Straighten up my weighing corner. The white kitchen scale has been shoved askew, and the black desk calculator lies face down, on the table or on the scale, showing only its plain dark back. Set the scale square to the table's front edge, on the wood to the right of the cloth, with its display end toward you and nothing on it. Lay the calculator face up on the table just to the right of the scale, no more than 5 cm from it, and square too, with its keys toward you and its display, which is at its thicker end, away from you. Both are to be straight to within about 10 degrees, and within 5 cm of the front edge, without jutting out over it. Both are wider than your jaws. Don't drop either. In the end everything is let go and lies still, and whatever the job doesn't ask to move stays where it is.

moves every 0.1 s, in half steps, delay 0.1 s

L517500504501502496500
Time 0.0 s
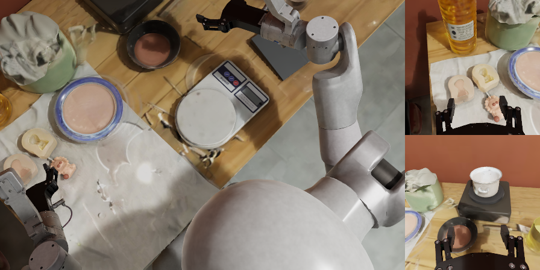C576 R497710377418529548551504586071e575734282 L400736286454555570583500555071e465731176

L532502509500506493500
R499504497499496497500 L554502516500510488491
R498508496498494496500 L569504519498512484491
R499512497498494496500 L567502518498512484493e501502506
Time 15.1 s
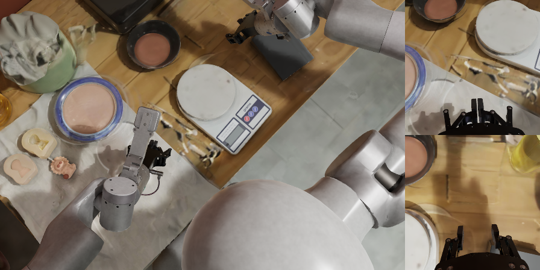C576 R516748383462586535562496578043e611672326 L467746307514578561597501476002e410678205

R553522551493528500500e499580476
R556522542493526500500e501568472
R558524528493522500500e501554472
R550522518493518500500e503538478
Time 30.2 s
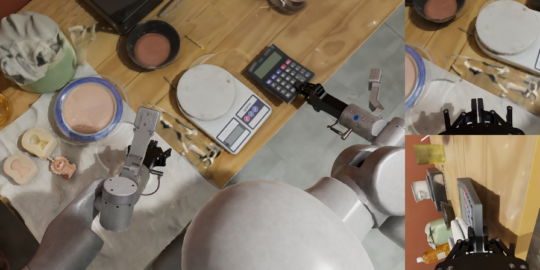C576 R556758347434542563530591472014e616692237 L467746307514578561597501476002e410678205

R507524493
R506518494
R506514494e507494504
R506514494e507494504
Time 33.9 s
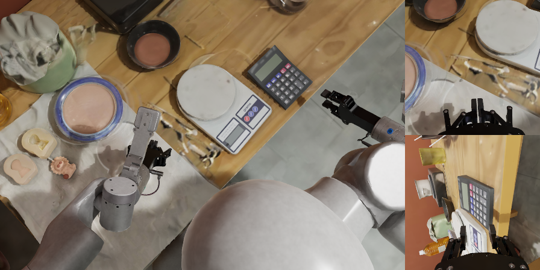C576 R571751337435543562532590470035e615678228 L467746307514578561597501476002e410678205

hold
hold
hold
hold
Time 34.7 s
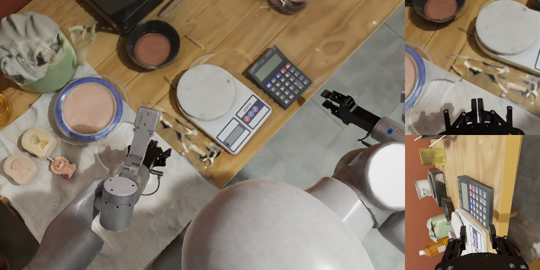C576 R571751337435543562532590470035e615678228 L467746307514578561597501476002e410678205

done
